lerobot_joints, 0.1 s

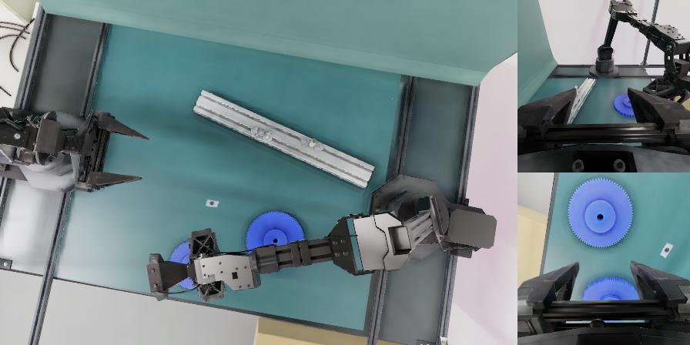R joints 22 31 -20 2 72 -1, -196 16 114, -5 9 -99, 93 38 -1, 72. L joints 1 -53 68 0 -13 -1, 2 176 308, 2 -100 -3, -100 -2 1, 73. Camera -68 -87 1115, 10 2 -99, 18 -98 0
{"right_j1.pos": 21.7, "right_j2.pos": 31.4, "right_j3.pos": -19.5, "right_j4.pos": 1.5, "right_j5.pos": 72.4, "right_j6.pos": -1.1, "right_grip.pos": 98, "left_j1.pos": 0.7, "left_j2.pos": -53.5, "left_j3.pos": 67.7, "left_j4.pos": 0.3, "left_j5.pos": -12.8, "left_j6.pos": -0.9, "left_grip.pos": 99}

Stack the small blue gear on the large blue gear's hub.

{"right_j1.pos": 22.2, "right_j2.pos": 38.2, "right_j3.pos": -31.5, "right_j4.pos": 1.1, "right_j5.pos": 74.8, "right_j6.pos": -0.9, "right_grip.pos": 100, "left_j1.pos": 0.7, "left_j2.pos": -53.5, "left_j3.pos": 67.7, "left_j4.pos": 0.3, "left_j5.pos": -12.8, "left_j6.pos": -0.9, "left_grip.pos": 99}
